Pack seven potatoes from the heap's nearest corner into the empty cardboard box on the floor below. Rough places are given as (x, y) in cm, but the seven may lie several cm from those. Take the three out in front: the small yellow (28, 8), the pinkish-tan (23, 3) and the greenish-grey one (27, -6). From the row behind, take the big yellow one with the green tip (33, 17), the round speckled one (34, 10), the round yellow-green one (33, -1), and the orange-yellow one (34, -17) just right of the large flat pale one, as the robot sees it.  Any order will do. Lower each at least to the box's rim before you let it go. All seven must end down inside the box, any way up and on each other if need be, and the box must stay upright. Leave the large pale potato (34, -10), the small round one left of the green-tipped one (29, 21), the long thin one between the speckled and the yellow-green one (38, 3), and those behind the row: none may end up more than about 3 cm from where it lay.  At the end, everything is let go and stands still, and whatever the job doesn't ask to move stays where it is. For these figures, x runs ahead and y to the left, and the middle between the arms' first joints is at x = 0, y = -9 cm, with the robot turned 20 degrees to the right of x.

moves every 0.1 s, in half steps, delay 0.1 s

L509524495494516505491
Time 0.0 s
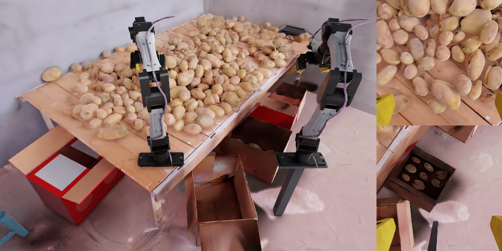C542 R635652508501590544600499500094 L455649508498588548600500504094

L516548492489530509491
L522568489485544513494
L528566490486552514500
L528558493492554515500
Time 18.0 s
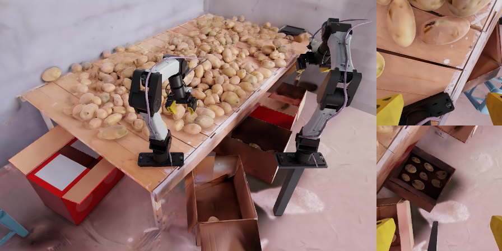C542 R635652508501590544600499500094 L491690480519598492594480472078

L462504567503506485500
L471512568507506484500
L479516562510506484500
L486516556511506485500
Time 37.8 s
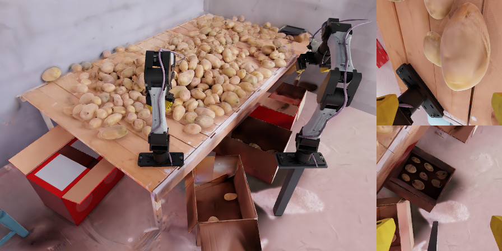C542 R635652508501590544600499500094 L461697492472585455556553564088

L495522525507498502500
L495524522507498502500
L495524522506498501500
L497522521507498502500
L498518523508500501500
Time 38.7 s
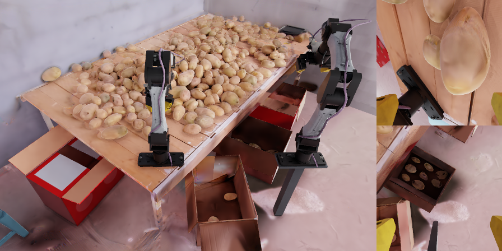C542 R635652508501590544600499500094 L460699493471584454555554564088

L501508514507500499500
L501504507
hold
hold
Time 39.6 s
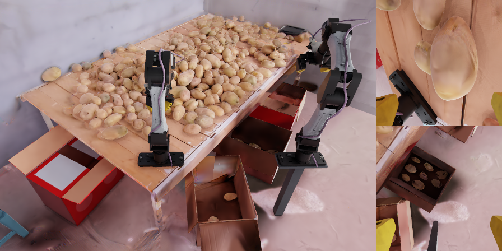C542 R635652508501590544600499500094 L460703494472586457555551566088

L495552494516498500500
L493538504518500500500
L490530503516500500500
L488528495510500500500
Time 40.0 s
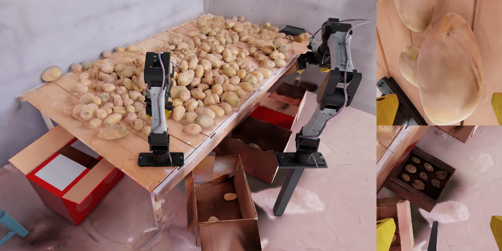C542 R635652508501590544600499500094 L459713491472587460554549569088

L489524493507502499500
L492518494506504501500
L493516495506504501500
L492514494
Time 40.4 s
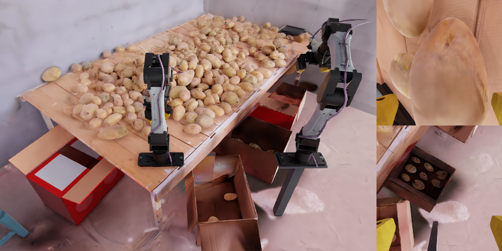C542 R635652508501590544600499500094 L458716491472588461554548569088

L494514492
L492514491
L494510492
L495504494
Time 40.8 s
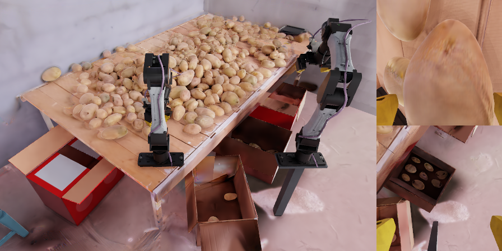C542 R635652508501590544600499500094 L457718490472588461554548570088

L496500495
L499500496
L499500496
L499500496
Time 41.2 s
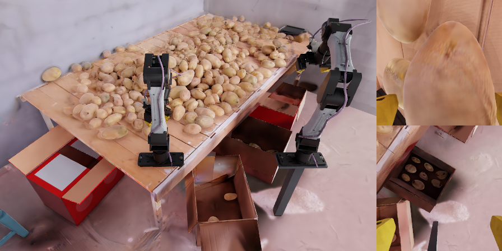C542 R635652508501590544600499500094 L457718490472588461554548569088

L499502496
hold
hold
hold
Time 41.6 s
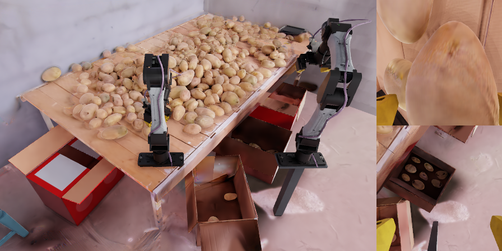C542 R635652508501590544600499500094 L457718490471588463555547569088

hold
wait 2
L502502499499498498460
L502502499499498498460
L503506503502498499460
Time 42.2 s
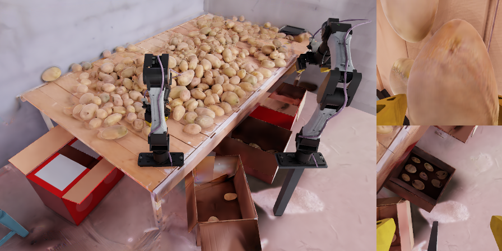C542 R635652508501590544600499500094 L456717489471588462554548569063

L504508505503498497460
L504508505503498497460
L504508505503498497460
L513480515
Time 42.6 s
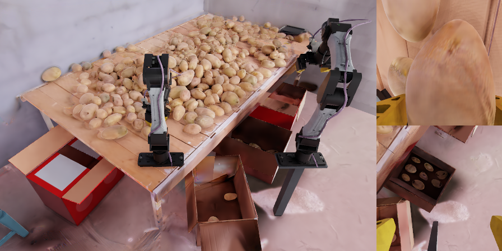C542 R635652508501590544600499500094 L456717489471588462554548569064

L523454525
L554418515502506496490
L577384499501514494490
L601378458495526491490
L605378429491528489490
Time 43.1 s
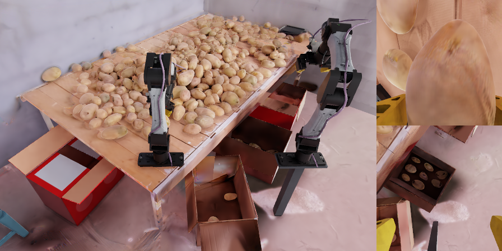C542 R635652508501590544600499500094 L466709493472591470561541568064

L593398418488526492490
L581418422488522495490
L572430430491518495490
L572440433493518495490
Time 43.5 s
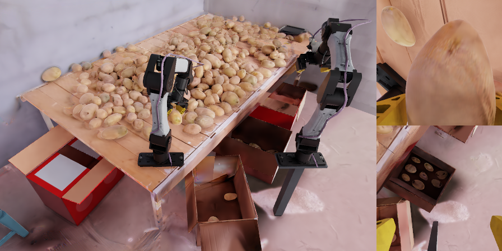C542 R635652508501590544600499500094 L481700484472592473574539555064

L573444434495518494490
L572446433496518493490
L569454430496518493490
L568460428498516494490
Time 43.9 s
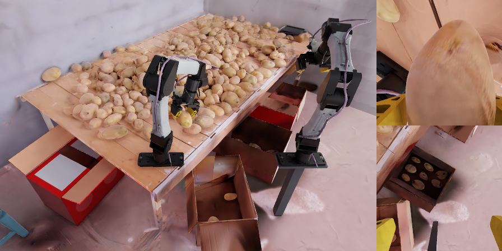C542 R635652508501590544600499500094 L494697476473593477582535545064

L565466428498516494490
L562476425498516494490
L557484424498516494490
L557490424499516493490
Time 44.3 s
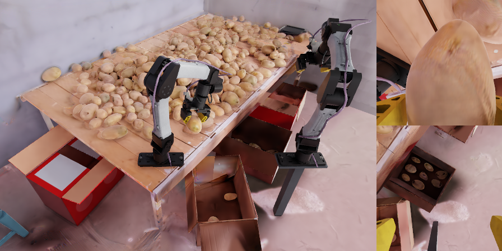C542 R635652508501590544600499500094 L505697467473594481589532533064

L552504425498516491490
L550512425500516490490
L548518426500516490490
L546526431500516490490
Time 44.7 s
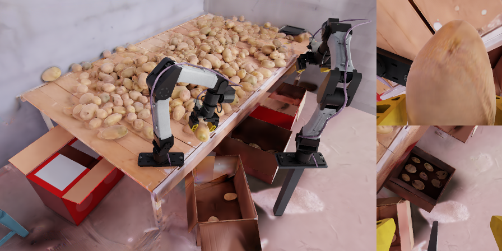C542 R635652508501590544600499500094 L514702455475596486594527520064

L547534435500518490490
L546540436500518490490
L546548439501518492490
L545554442500518490490
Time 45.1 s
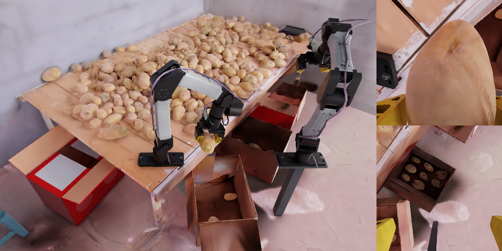C542 R635652508501590544600499500094 L519709447477597489597524510064

L545556447500518490490
L543560451498520488490
L543564454500520487490
L543566454500522487490
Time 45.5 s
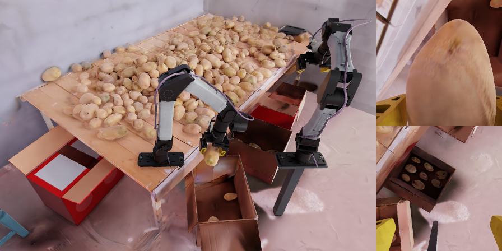C542 R635652508501590544600499500094 L524721440480598492598520499064

L542568457500522487490
L543570461499524486490
L543572464499524486490
L540574467500526484490
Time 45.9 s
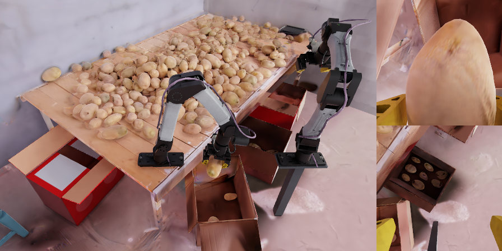C542 R635652508501590544600499500094 L527734435482598494598517488064

L540576470500528484490
L540576472500528484490
L541578477502530483490
L539580478502530483490
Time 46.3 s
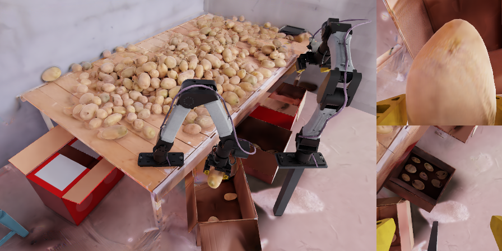C542 R635652508501590544600499500094 L530748431486599495596513476064

L537580479503530482490
L536582481503530482490
L536582483503532482490
L536582483503532482490
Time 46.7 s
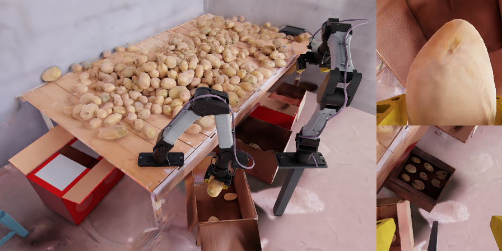C542 R635652508501590544600499500094 L531762429490599498593508464064

L537584485502528483490
L537584485502526483490
L540578485502524483490
L544552487502520483490
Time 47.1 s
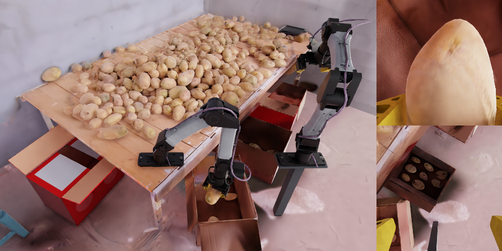C542 R635652508501590544600499500094 L530777429492600499589506454064

L545542486503514485490
L541538487503510487490
L534540488502508490490
L522536489501506494490
